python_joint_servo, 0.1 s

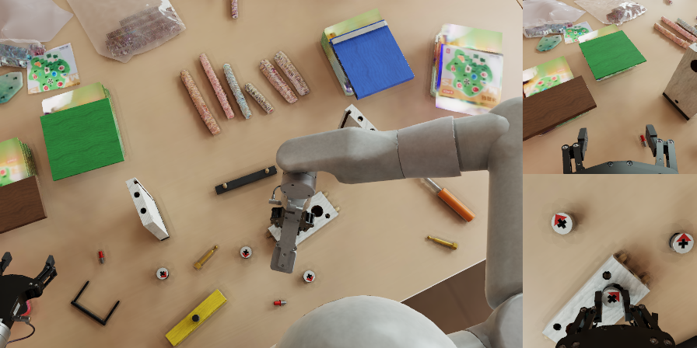R joints 78 28 -111 -95 2 4 64, 300 -59 42, -20 8 -98, 47 88 -2, 24. L joints 23 28 -45 -111 -6 37 -65, 366 425 200, 77 -32 -56, -39 -92 -1, 71. Camera 130 64 1126, 27 -9 -96, -32 -95 0
right.servo_j([1.367, 0.484, -1.944, -1.663, 0.037, 0.068, 1.116])
right.gripper.move(0.024)
left.servo_j([0.406, 0.481, -0.789, -1.941, -0.100, 0.646, -1.131])
left.gripper.move(0.071)

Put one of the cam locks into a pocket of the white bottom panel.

right.servo_j([1.400, 0.469, -1.997, -1.658, 0.069, 0.067, 1.073])
right.gripper.move(0.000)
